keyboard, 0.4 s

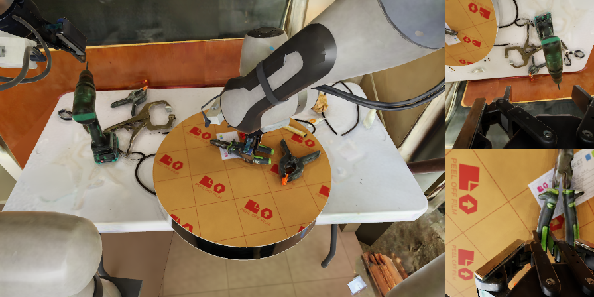R 70 594 497, -2 100 -3, 36 4 93, 17. L -317 298 504, 5 87 50, -100 1 8, 88. Camera 694, -1 75 66, 100 1 0

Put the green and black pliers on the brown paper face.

R> d1 x17
